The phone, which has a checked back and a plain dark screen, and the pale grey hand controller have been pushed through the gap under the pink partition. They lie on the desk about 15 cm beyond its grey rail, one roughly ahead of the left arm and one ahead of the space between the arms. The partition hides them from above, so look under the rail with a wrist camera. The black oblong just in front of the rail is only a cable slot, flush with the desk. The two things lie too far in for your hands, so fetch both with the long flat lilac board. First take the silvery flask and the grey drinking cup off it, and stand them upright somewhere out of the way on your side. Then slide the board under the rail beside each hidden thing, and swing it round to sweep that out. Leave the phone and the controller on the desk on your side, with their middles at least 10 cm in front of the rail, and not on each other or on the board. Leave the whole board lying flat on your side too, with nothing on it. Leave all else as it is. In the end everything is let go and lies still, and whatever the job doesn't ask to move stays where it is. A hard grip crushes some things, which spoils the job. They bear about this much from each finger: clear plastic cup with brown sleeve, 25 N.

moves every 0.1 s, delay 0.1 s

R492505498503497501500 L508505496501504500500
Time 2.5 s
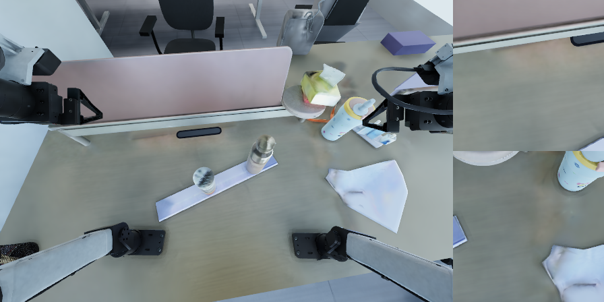C564 R594569301500590544600501498098 L416569305502589546600499499098

R484509497506495502500 L517509491502507499500
R470513493512490504500 L532516484504514499500
R458513489517487506500 L544517479506519498500
R452515486518485507500 L551519475507522497500
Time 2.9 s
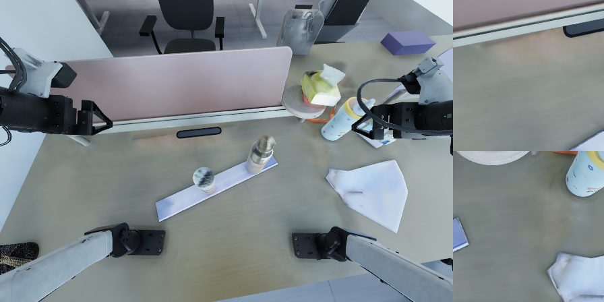C564 R590575301497586550600501504098 L421575301505589545600499491098

R450516486518484508500 L553521475507523497500
R450519487517485509500 L553522474506523496500
R451520487516485509500 L552523474505523496500
R452521487515486509500 L551524475505522496500
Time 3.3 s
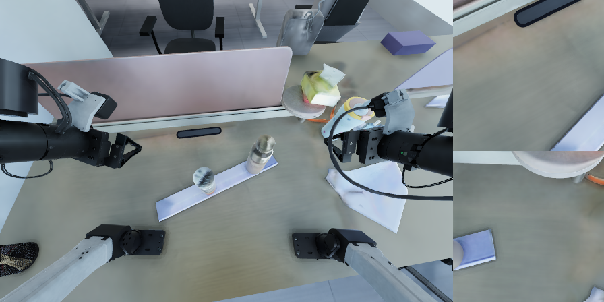C564 R575582298483573566598503522098 L438583293518586548594499466098

R453521487515486509500 L551524474505521496500
R455521486515486509500 L549525474504520496500
R457522486514488508500 L546525474504518497500
R459522487514488507500 L545525475504517497500
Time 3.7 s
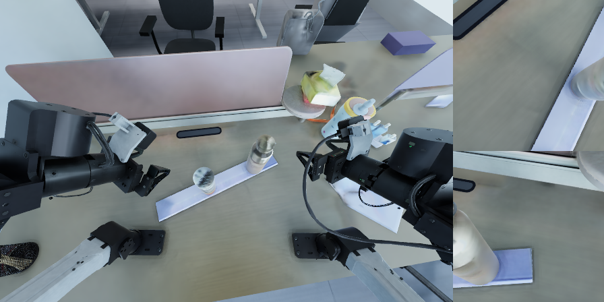C564 R558590294463556574591504542098 L456592284536582544580498440098

R462522488514490507500 L544525476504516497500
R468522490512492506500 L538523479504514498500
R472520491511494505500 L532521481503512499500
R481513495509497503500 L522514487503508499500
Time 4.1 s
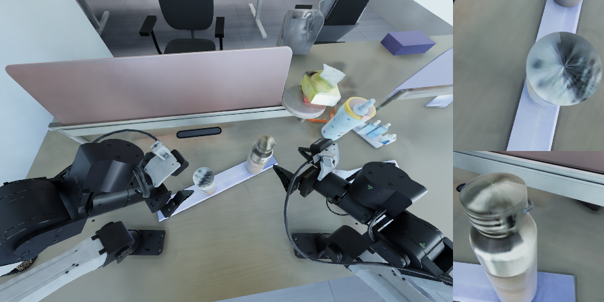C564 R543597290446538575582502557098 L472601275547579538565498424098

R488509497506499502500 L516509492503505499500
R497502500504501502500 L508505497
R500499501502501501500 L504502500
R501498501
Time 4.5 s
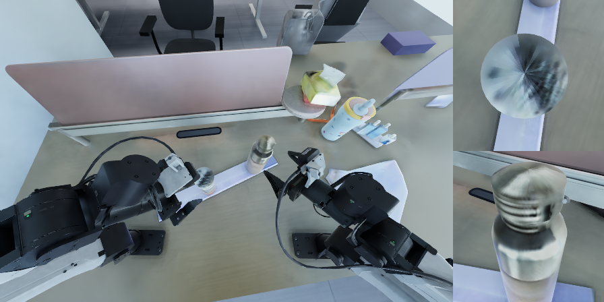C564 R539601289443533575579500561098 L477604272551578537559499419098

R501496501 L502499501
R501496501 L501499501
R500496501 L502499500
R501496501 L501499500
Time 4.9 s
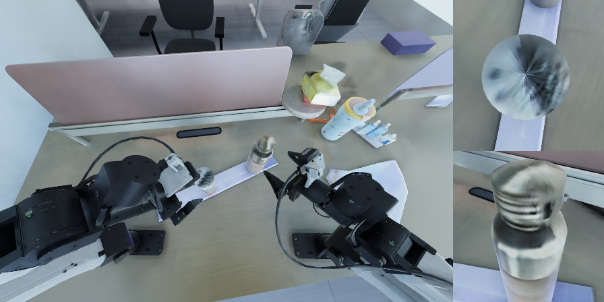C564 R539601289443533575580500561098 L477604272551578537559500420098

R501497500
R500498500
hold
hold
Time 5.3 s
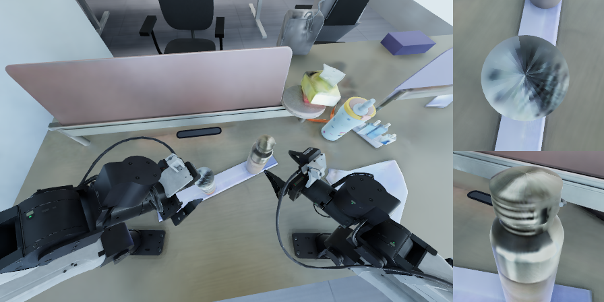C564 R539600289443532576580499560098 L477604272551578538560500420098

hold
hold
R494505506 L504506503500500500495
R489509512 L507513506500500500495
R482523521498500499495 L512525511499500501493
